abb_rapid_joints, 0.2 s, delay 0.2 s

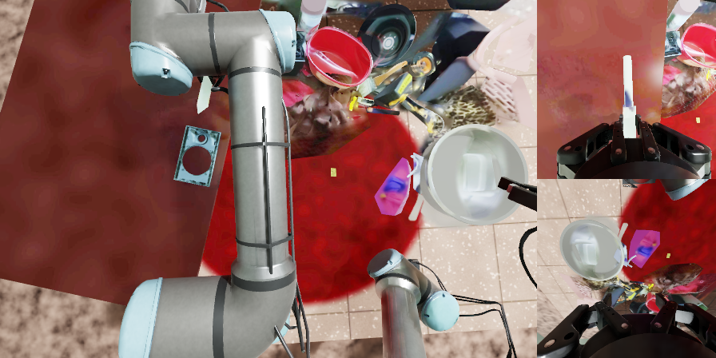R joints 45 -127 111 -95 -71 -41, 372 -310 412, 47 0 -88, 0 100 0, 87. L joints 89 -63 56 -82 -90 -168, 678 380 324, -1 1 -100, -22 -98 -1, 27. Camera 373 246 896, 6 -2 -100, -5 -100 1
T_ROB_R: MoveAbsJ [45.1,-126.5,110.8,-94.8,-70.7,-41.4], vmax, fine, tool0;
T_ROB_R: g_MoveTo 87.3;
T_ROB_L: MoveAbsJ [89.4,-63.1,56.2,-82.3,-89.6,-167.8], vmax, fine, tool0;
T_ROB_L: g_MoveTo 27.0;

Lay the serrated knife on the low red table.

T_ROB_L: MoveAbsJ [89.7,-62.9,56.4,-82.6,-89.6,-167.5], vmax, fine, tool0;
T_ROB_L: g_MoveTo 50.0;
